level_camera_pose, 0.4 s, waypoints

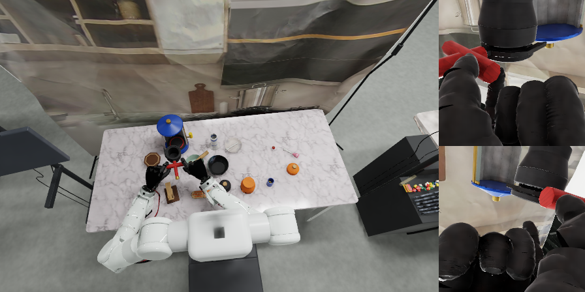R -220 1137 517, -84 41 36, 8 75 -66, 37, tips -4 -136 202, -11 -172 191, -12 -132 120, 20 -127 119, 24 -145 107. L -304 1142 505, 82 23 52, -18 -76 62, 18, tips -8 139 208, -3 162 190, -15 134 118, 3 130 109, 11 131 104. Camera 1367, -2 88 48, 100 3 0
R445784379416541536508575434037t500500500i500500500m500500500r500500500l500500500 L424786376582523552482424562018t500500500i500500500m500500500r500500500l500500500

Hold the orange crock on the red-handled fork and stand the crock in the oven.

R439789381417540538508576436033 L424786376582523552482424562000i500501500
